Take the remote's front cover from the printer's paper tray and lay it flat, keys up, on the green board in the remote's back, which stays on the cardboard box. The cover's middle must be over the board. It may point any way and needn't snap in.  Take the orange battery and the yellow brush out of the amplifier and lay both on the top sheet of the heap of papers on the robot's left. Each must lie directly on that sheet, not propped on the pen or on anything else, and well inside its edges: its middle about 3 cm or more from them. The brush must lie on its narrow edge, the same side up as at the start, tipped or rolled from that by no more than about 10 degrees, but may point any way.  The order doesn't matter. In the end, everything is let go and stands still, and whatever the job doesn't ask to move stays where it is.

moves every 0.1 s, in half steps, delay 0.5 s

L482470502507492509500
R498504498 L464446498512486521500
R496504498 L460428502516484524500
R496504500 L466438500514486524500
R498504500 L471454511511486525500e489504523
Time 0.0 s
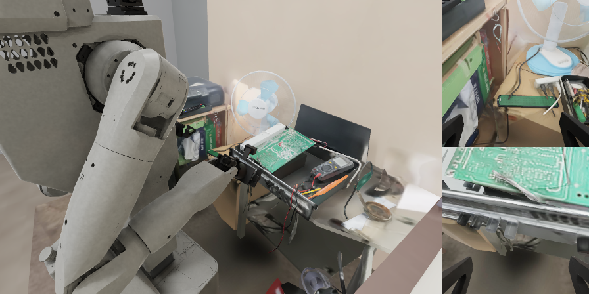C533 R529642420551562560575503434089e427622311 L455640519563535569575497434089e354631395

L476464519511488527500e494510536
L483462528513488528500
L483464530513486528500
L494478515506494517500
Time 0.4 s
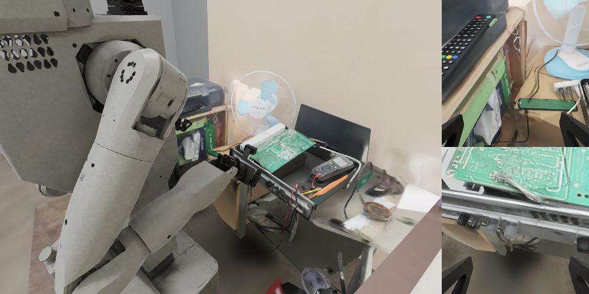C533 R529642420551562560575503434089e427622311 L447626521546536581582517445089e354631397

L500494504503500506500
L500504498
L498510496
L498510496
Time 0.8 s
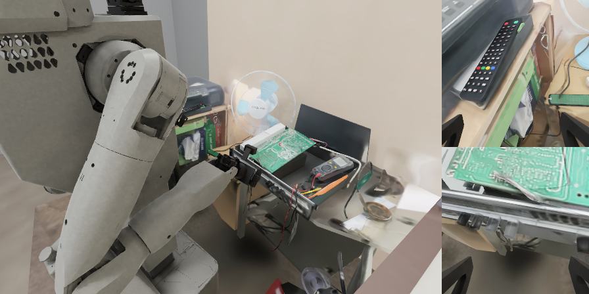C533 R529642420551562560575503434089e427622311 L443621525532538587582534454089e354632401

L498510498
L498508496
L498508496
L498508496
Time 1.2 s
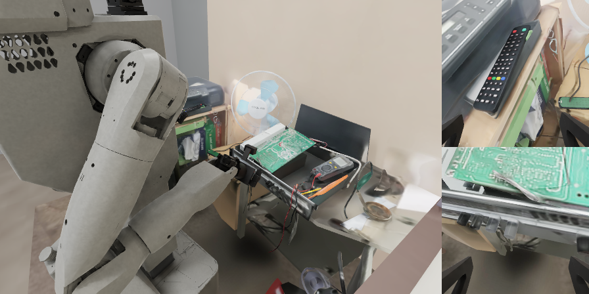C533 R529642420551562560575503434089e427622311 L443619526531537587582537455089e355633404

L498510496
L498508498
L500506498
L500504498
L500504498
L500504498
L500504498
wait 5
L495510528495510493476
L490520553489520489476
L480518568489522489488
L488512559493518491500
L497508546493516491500
L501506524497508494500
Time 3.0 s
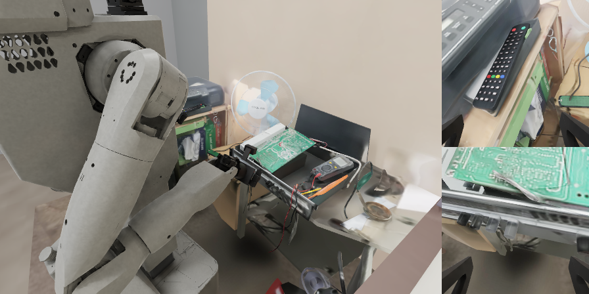C533 R529642420551562560575503434089e427622311 L444620526535538586581534452078e353633406

L500502522496506496500
L498502522496508496500
L495502524497508494500
L493500525498506496500
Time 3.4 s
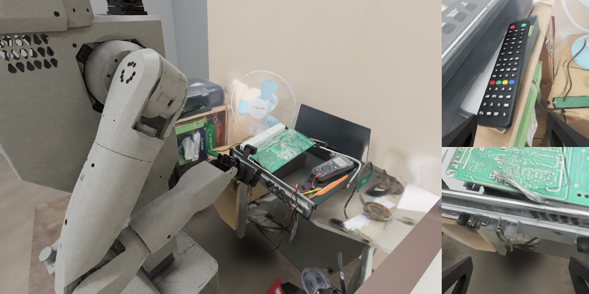C533 R529642420551562560575503434089e427622311 L440624538548541577575525439065e348633415

L498502518496506496500
L500500516496506496500
L500500516498504496500
L498500520498504498500
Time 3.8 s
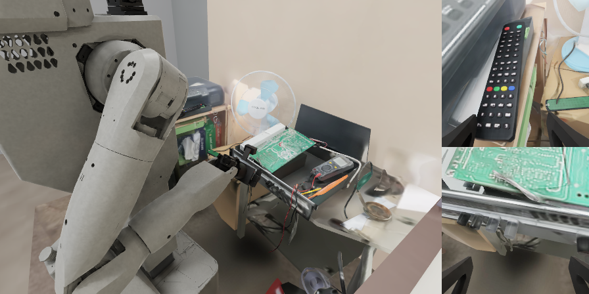C533 R529642420551562560575503434089e427622311 L440625542554541574573522435065e346633419

L501500512
L499496508
L500496504
L500496502
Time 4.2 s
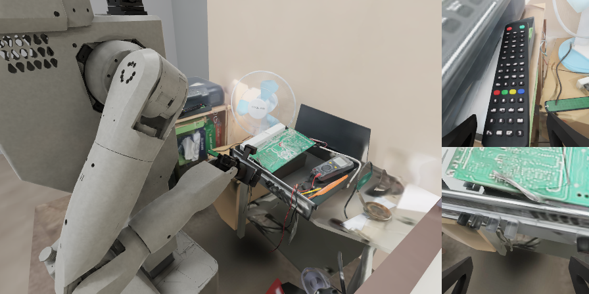C533 R529642420551562560575503434089e427622311 L439626545558542570571518432065e344632423

hold
hold
hold
hold
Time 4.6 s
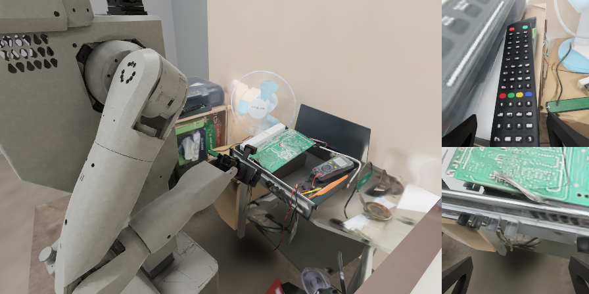C533 R529642420551562560575503434089e427622311 L439626546558542570570518431065e344632424

L504504502
L508510505
L506508503
L504508502
L506510503
L506512503
L506512503
L504506502
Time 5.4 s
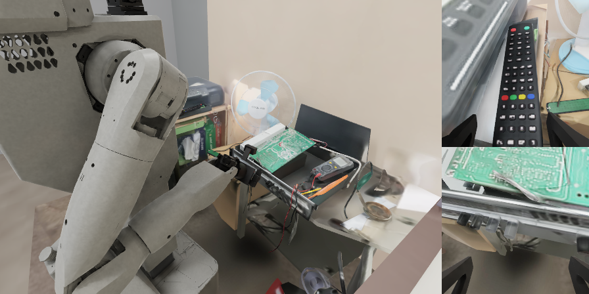C533 R529642420551562560575503434089e427622311 L439627547558542570570518431065e345632425

L502504500
L500504500
L500504500
L500504498
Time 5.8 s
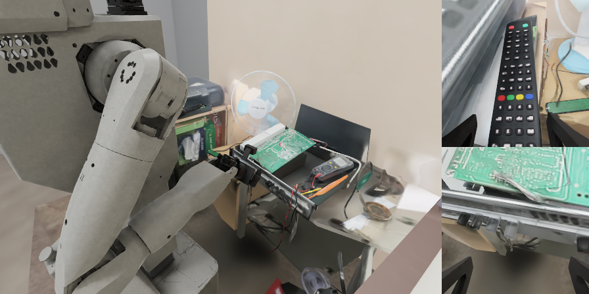C533 R529642420551562560575503434089e427622311 L440628547559541569570517431065e345633425

L500504498
L500504500
L500504500
L500504498
L500504498
L500504500
L500504500
L500504498
L500504498
L500504500
L500504500
L500504500
L500504498
L500504498
hold
L500504498
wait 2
L500502500500500500460
L500502500500500500460
L502502498498502500460
L504504496498502498460
L504504496498502500460
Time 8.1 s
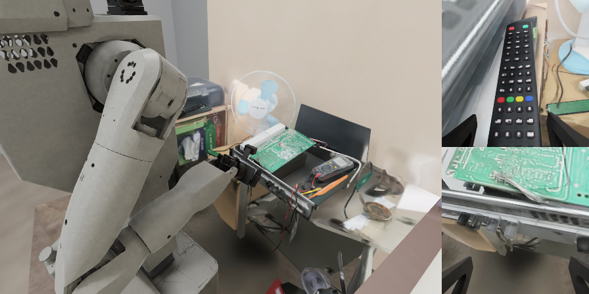C533 R529642420551562560575503434089e427622311 L441628547559541570570517431065e345633425

L502504496498502500460
L502504496
L502504496
L502504496
